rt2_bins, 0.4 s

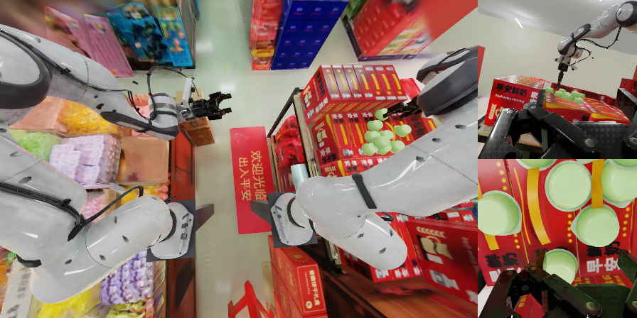R 413 -866 463, 0 0 -100, 11 99 0, 88. L 469 -24 558, 1 -97 25, -96 6 26, 88. Camera 75 2 1094, 25 -7 -97, -8 -100 5

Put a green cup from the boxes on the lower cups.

0 150 115 125 128 128 138 0 128 128 128 128 128 128 0
